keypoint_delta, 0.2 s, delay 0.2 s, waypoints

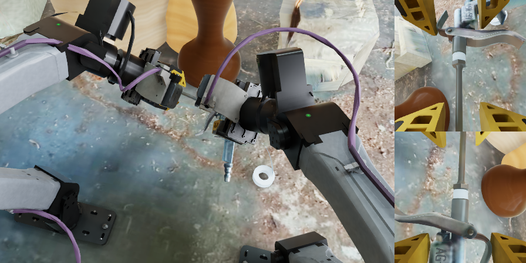R 51 540 357, -47 69 55, 37 -41 83, 48. L -39 531 392, 76 65 4, -40 52 -76, 26. Camera 708, 0 87 50, 100 0 0

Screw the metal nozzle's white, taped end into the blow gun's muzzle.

R500501499507492515493506486 L494495501497503496501498503
